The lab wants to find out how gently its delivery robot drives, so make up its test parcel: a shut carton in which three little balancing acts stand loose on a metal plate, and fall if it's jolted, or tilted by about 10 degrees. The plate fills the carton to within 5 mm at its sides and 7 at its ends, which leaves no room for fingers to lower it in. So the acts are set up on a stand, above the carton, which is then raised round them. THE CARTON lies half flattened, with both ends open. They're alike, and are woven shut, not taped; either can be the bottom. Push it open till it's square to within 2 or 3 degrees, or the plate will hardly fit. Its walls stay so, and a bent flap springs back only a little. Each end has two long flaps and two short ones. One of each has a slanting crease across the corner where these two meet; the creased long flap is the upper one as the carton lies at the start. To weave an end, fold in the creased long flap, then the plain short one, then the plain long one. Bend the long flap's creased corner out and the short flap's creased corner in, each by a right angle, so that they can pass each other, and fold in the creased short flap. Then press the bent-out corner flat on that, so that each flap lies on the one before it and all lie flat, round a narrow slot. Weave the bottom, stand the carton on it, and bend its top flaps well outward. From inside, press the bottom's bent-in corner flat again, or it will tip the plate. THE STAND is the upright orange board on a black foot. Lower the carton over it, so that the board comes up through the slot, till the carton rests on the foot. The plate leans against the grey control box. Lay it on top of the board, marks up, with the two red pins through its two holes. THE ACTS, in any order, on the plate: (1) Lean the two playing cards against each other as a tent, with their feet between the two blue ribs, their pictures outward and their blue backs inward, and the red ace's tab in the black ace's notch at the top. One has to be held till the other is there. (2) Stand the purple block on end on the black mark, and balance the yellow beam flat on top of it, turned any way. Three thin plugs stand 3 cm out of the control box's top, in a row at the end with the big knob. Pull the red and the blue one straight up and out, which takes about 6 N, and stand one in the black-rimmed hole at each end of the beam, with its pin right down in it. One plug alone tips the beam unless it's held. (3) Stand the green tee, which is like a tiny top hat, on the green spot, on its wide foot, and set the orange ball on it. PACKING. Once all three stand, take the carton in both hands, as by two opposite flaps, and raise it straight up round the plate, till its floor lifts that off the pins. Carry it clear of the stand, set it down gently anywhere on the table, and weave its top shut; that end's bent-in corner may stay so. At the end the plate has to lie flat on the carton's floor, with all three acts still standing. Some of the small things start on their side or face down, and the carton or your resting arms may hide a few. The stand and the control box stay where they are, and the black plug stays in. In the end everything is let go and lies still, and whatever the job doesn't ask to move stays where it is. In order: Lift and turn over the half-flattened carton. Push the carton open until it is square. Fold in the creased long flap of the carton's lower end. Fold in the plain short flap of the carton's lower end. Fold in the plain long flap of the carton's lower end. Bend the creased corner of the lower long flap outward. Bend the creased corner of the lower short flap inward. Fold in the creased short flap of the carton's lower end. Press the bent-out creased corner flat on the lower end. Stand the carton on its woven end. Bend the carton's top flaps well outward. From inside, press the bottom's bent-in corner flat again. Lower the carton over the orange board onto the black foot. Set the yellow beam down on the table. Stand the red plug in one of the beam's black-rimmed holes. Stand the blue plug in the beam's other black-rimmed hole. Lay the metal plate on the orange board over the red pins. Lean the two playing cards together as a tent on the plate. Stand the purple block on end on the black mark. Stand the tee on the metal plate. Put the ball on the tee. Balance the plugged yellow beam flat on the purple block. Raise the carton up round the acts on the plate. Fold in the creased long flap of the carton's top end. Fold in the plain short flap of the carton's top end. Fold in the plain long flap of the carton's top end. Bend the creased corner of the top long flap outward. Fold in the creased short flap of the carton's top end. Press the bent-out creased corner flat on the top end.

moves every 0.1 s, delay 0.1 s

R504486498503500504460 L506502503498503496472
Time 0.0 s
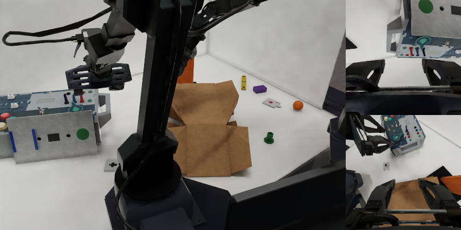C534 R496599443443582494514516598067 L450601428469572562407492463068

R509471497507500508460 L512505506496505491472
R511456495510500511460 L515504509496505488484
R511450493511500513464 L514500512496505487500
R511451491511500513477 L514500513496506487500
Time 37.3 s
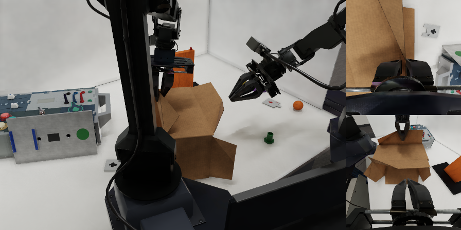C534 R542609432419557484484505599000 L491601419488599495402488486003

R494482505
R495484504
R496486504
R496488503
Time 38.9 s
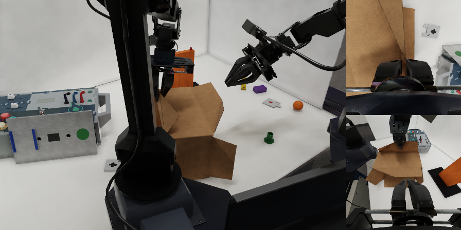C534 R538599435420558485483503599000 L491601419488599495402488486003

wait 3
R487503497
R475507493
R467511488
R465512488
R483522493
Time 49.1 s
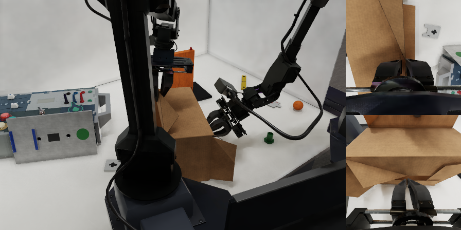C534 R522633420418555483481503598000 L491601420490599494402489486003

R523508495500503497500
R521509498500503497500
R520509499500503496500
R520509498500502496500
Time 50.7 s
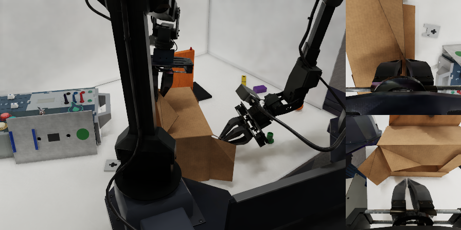C534 R533632411418554483482503598000 L491601420489599494402488486003

R509510506500502496500
R506507505500502497500
R504505503
R502503501
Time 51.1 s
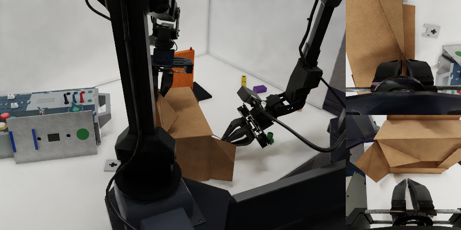C534 R535634412419556484483503599000 L491601420489599494402488486003

R501502501
hold
hold
hold
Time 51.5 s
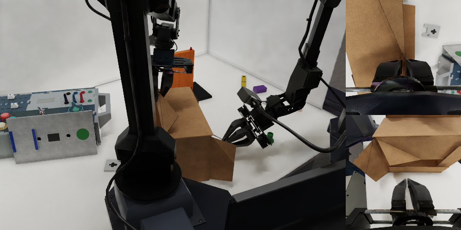C534 R536635413419557484483504599000 L491601420489599494402488486003

hold
R494498487
R489497474
R485494461
R481492459
R485491474
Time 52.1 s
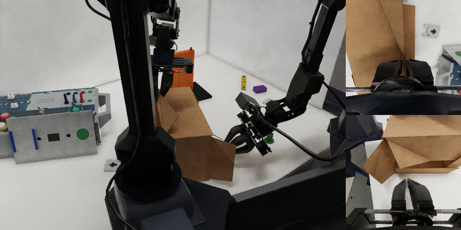C534 R534635405421559485484504599000 L491601420489599494402488486003

R489492487
R492482501
R492471505
R492465508
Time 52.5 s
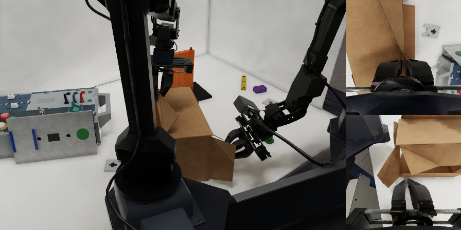C534 R531631401421559485483503599000 L491601420489599494402488486003

R494465509
R495466508
R495465508
R494474505
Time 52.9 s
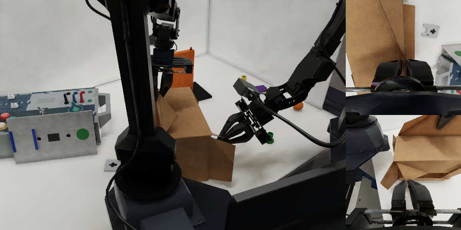C534 R531623403421559485484504599000 L491601420488599494402488487003

R493482502500500503500
R505493496501493508500
R516498494502487513500
R524501492504484514500
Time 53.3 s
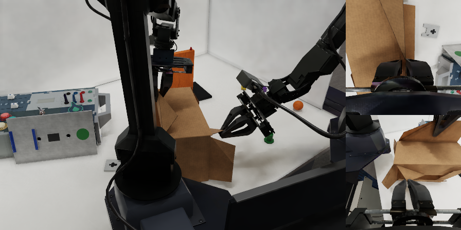C534 R533619404419556482479501598000 L491601420489599494402488486003

R526502491504483513500
R517492487504482513500
R509482485504482513500
R501474483504482513500
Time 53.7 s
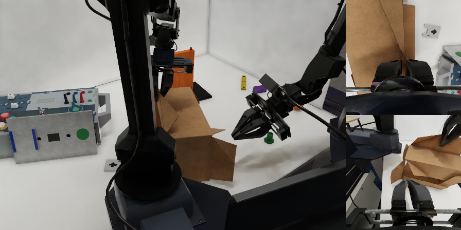C534 R540618401416544468460491591000 L491601420489599494402489486003

R497467482505481513500
R488472480504485511500
R478477479503488510500
R471489477501492506500
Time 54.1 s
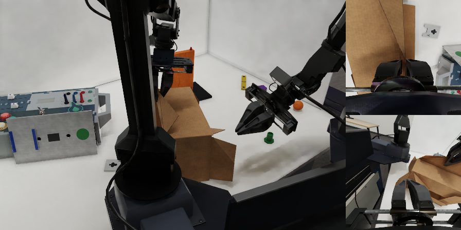C534 R539610396419535454445479581000 L491601420489599494402488486003

R467497476500496503500
R476505485
R487509495
R494510502
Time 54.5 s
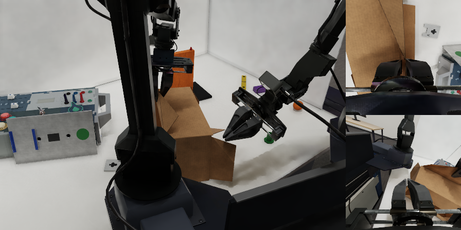C534 R531610389420534450441477578000 L491601420489599494402488486003

R495510504
R496509507
R497510508
R498511509
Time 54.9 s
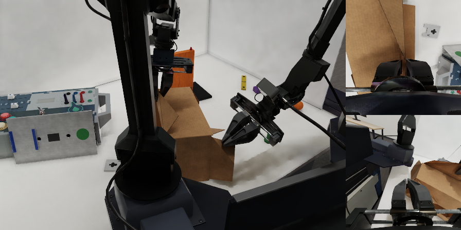C534 R531615391420533450441477578000 L491601420489599494402488486003

R497510508
R497510507
R496510507
R496506504
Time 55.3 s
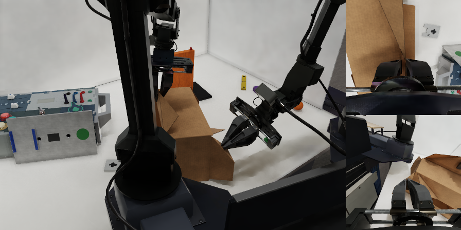C534 R531619393420533450441477578000 L491601420489599494402488486003

R496501502
R509490503499504499500
R522482505498508496500
R529487501496512492500
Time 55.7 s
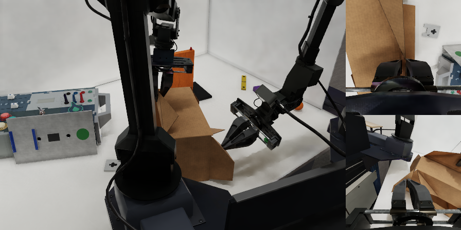C534 R533619394419534452443478579000 L491601420489599494402488486003

R531498496495515490500
R528508490495516488500
R524512489495517488500
R516516490494517488500
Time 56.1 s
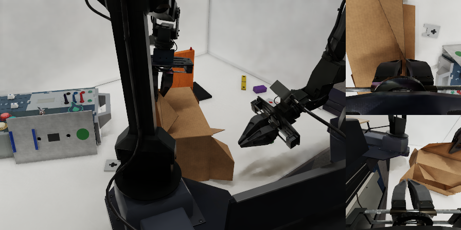C534 R543619394416542466457488590000 L491601420489599494402488486003

R509517492495515490500
R505516494496512492500
R503515495496510493500
R501512495497508494500
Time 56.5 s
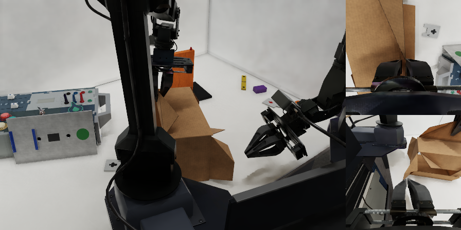C534 R547624391417551477472497596000 L491601420489599494402488486003

R499510494498506496500
R497507493497505497500
R497507493497505497500
R497507494498505497500
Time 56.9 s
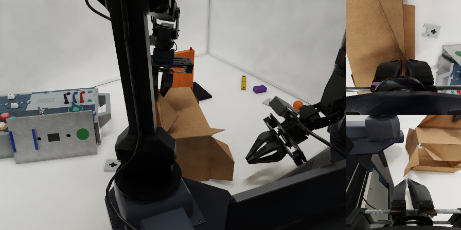C534 R548629390419556484481501598000 L491601420489599494402488486003

R497506493498504498500
R497504494498502499500
R497501495
R496499496
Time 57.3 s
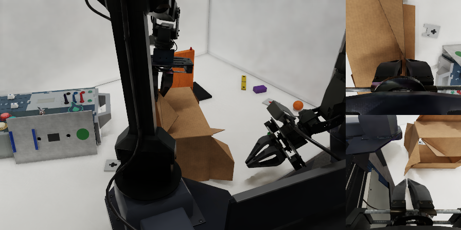C534 R548631389419558486485502599000 L491601420489599494402488486003

R496499496
R497499495
R497498496
R497498496
R499499497
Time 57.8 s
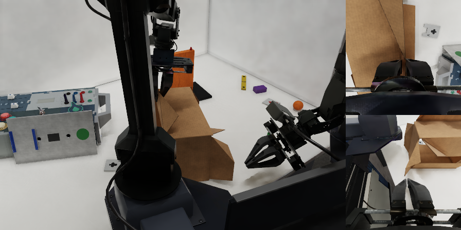C534 R547630389419557486485503599000 L491601420489599494402488486003

hold
hold
hold
hold
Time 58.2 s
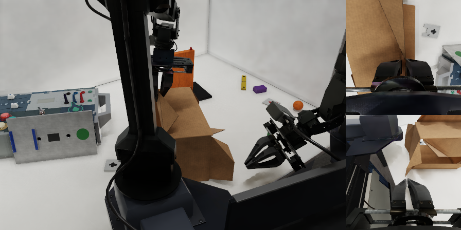C534 R547630388419557485484503599000 L491601420489599494402488486003

R498501486
R495502473
R496503462
R496504461501500499500
R498503475
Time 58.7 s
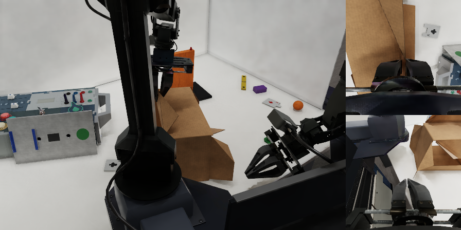C534 R545631379419557485485504599000 L491601420489599494402488486003

R499503490
R486503498
R473504498
R465505498
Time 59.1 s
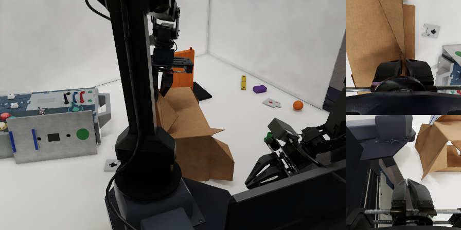C534 R542632372419557485485504599000 L491601420489599494402488486003

R463505498
R463505497
R463504496
R474503503
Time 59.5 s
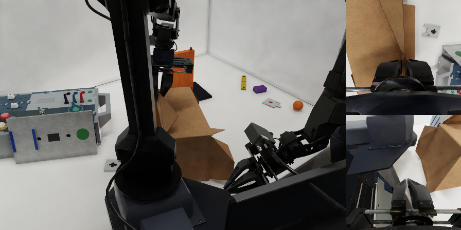C534 R531633371419557485485504599000 L491601420489599494402488486003

R486501510
R503500516
R515500519
R521500524
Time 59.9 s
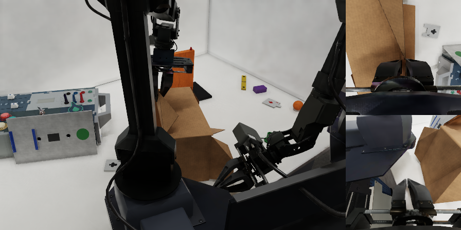C534 R527634373420558485485504599000 L491601420489599494402488486003

R520497529
R516497533
R513498535
R508498536
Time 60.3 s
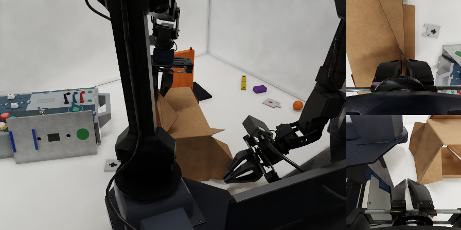C534 R534635382420558485484503599000 L491601420489599494402488486003

R506499537
R499499536
R494499535
R486500531
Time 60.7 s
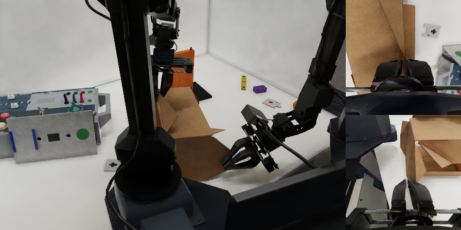C534 R534635395419557485484503599000 L491601420489599494402488486003

R480501527
R471500518
R468500513
R477499508
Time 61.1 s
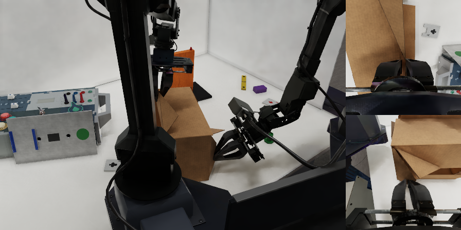C534 R527636401420558485484503599000 L491601420489599494402488486003

R488499506
R509493504
R525489504
R531486503
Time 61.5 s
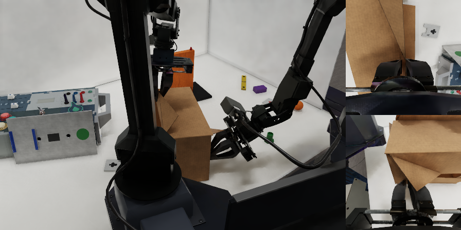C534 R525635402420558485484503599000 L491601420489599494402488486003

R536479505
R540472508
R533462512500501501500
R524455516
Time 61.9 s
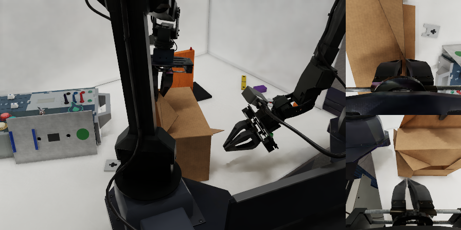C534 R537627403419557485484503599000 L491601420489599494402488486003

R515470513
R509488508
R506501503
R504503502
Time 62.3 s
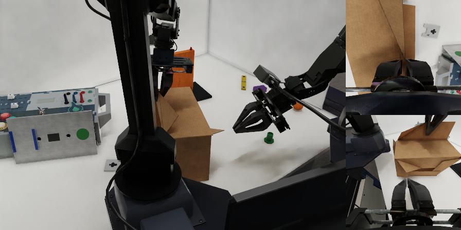C534 R541617406418556486485503599000 L491601420489599494402488486003

R504503502
R503502503
R502501502
R501501502
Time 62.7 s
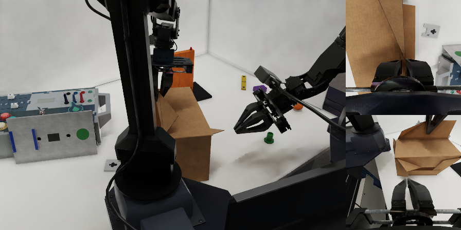C534 R542617406419557486485503599000 L491601420489599494402488486003

hold
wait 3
R493488496 L500502500
R486475492 L500502500
R481469488 L500503499
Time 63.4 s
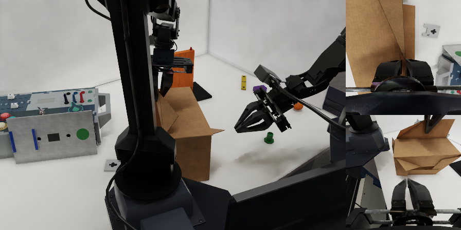C534 R542616407419558487487504599000 L491601420489599494402488486003

R472479487 L500503499
R464490489 L500502499
R472501492 L501502497
R486509494 L502502494
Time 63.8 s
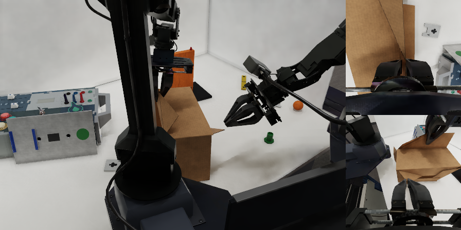C534 R534611404419558487487504599000 L491601420489599495402488486003

R493511494 L502502492
R495512494 L502501491
R495515490 L502501493
R494518488 L501501495
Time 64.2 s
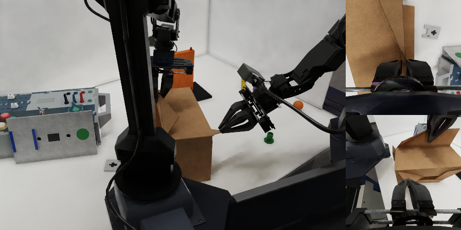C534 R531615403419557487487504599000 L491601419489599495402488485003

R490517488 L502501496
R486515488 L502501497
R480510488 L502500497
R477507488 L502501497
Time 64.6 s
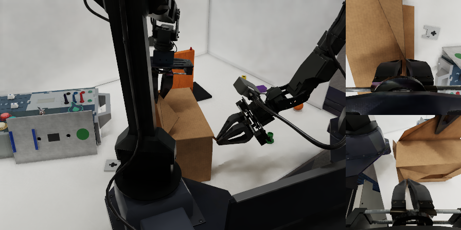C534 R529622400420558487487504599000 L491601418489599495402488485003

R482502491 L502501498
R489499493 L502501498
R492496494 L501501498
R494496495
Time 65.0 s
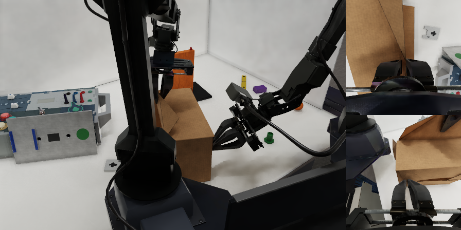C534 R526624398420558487487505599000 L491601418489599495402488486003

R508493499
R521491502
R530490505
R522493505
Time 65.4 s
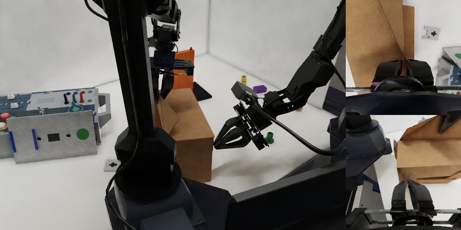C534 R530623398419557486486504599000 L491601418489599495402488486003

R520495505
R519496505
R518496504
R516497504
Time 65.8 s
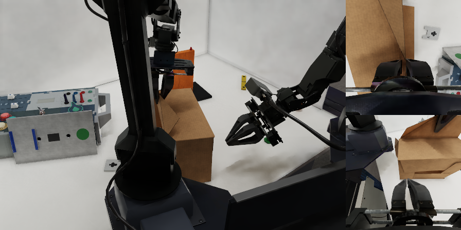C534 R537621399419557486485503599000 L491601418489599495402488486003

R513497504
R512498504
R511499503
R510499502
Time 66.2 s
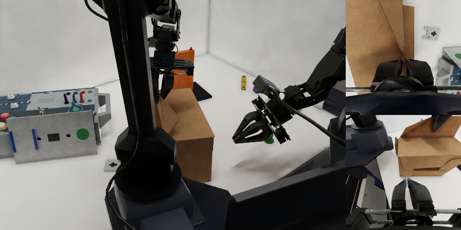C534 R541620400419557486485503599000 L491601418489599495402488486003

R510499502
R508499503
R505499503
R504500502
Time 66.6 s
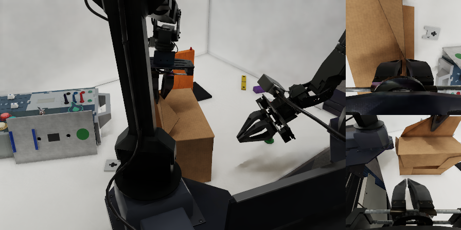C534 R543620401419557486485503599000 L491601417489599495402488486003

R503501501
R503501501
R502501501
R502501501
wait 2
